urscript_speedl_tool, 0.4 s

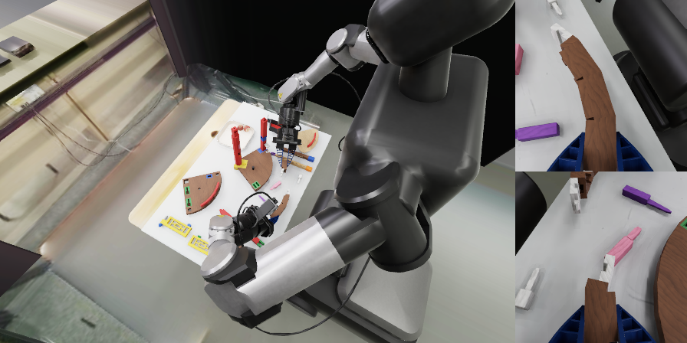R 114 863 555, -9 63 -77, -99 1 12, 22. L 59 861 320, 61 63 47, 62 -2 -78, 22. Camera 910, 0 86 51, 100 0 0

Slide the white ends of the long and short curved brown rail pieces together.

speedl(in_tool([0.093, -0.037, 0.057, 0.01, 0.01, 0.00]), a=5) # right
rq_move(255) # right
speedl(in_tool([-0.001, 0.025, -0.087, -0.27, 0.01, 0.24]), a=5) # left
rq_move(255) # left
